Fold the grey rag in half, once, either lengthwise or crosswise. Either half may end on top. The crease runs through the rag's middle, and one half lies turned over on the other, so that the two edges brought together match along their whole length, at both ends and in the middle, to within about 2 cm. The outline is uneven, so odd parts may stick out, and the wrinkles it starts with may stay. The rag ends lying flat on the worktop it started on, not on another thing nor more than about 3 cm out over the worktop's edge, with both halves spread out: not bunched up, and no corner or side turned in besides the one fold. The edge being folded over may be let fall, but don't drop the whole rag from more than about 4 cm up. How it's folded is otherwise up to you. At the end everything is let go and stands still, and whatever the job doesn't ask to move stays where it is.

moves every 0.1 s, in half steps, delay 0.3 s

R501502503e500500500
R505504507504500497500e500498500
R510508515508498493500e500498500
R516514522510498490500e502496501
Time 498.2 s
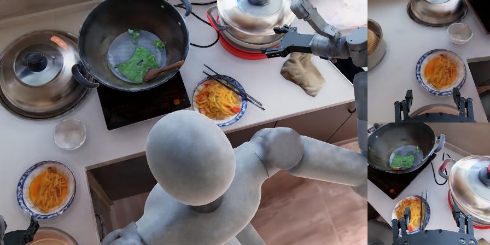C569 R556776417430557542553503585071e621784326 L385811297485560578598499519071e458794205

R518520526511496488500e503494499
R522524530515494485500e503492499
R527530535517494482500e503492499
R530536534518492478500e503490499
R531542535518488475500e503488499
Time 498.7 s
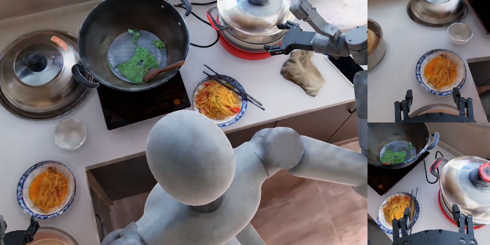C569 R560779422433558546551491585071e621783326 L385811297485560578598499519071e458794205

R535548532517486473500e504488500
R537552529516484470500e503488499
R539558525517482468500e503488499
R540564519516478466500e503488499
R541570513513476464500e503488499
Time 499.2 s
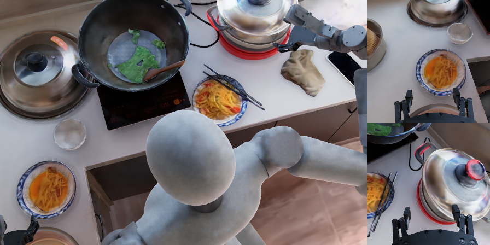C569 R568788431442564551538465586071e622781326 L385811297485560578598499519071e458794205

R543574505510472464500e503486499
R542578498506470463500e503486499
R546580491505468462500e502486501
R543580482501464464500e502486501
R547582475498464465500e503486499
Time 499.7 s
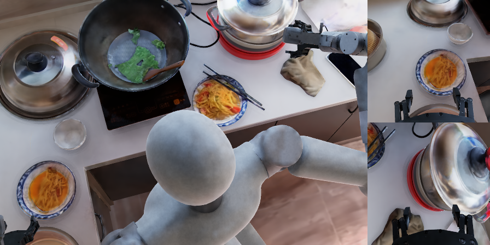C569 R579805434454574549504447584071e623778326 L385811297485560578598499519071e458794205

R549582467496464466500e503488499
R548578462493464467500e503488499
R548572457491466470500e502488501
R547566455489466474500e502488501
R547560455488468476500e502490501
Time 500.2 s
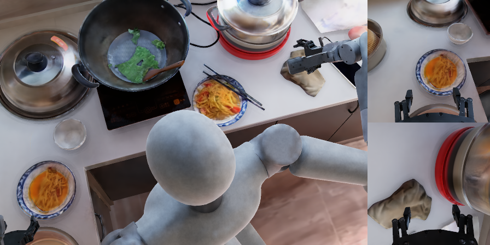C569 R591825429466587536460452578071e623775326 L385811297485560578598499519071e458794205

R544552456489470478500e502492501
R539546457487474482500e502492501
R534538462488478484500e502494501
R529528468490482488500e500494500
R522520476493488492500e500496500
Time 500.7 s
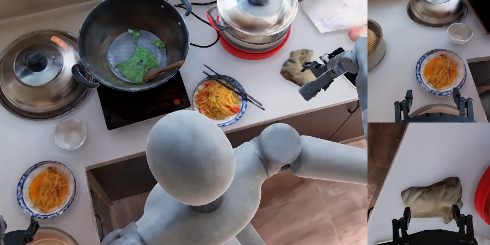C569 R603840418479596520429471565071e624772326 L385811297485560578598499519071e458794205

R512512486496494495500e500496500
R504506493e500498500
hold
hold
hold
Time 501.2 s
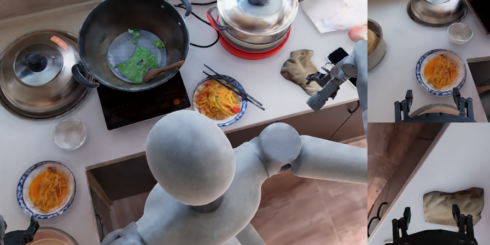C569 R608846412485598512421481558071e624771326 L385811297485560578598499519071e458794205

hold
R502502501500500500492
R502504501498500499492
R502506501498500499494
R501506503
R503506504
R502504505
R500504504501500498500
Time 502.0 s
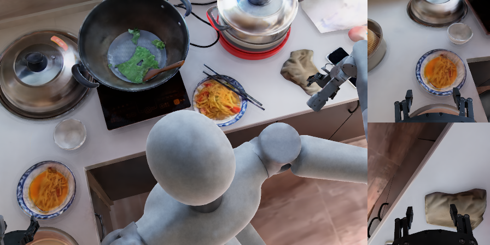C569 R609847411485598510420482558063e624771326 L385811297485560578598499519071e458794205

R500504504499500497492
R498506504498500499492
R501506503498500499494
R501506503
R502504505
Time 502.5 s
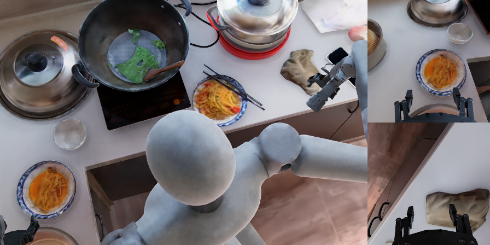C569 R609848412486599510420483558058e624771327 L385811297485560578598499519071e458794205

R502504505
R500504504
R500506504498500499492
R500506504499500497492
R500506504501500498495
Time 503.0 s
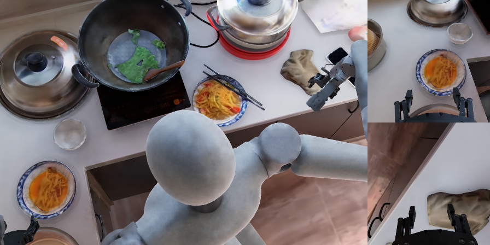C569 R610850412487599509420484558055e624772328 L385811297485560578598499519071e458794205

R500504504
R501504503
R503506504498500499500
R501506503
R500504504498500499492
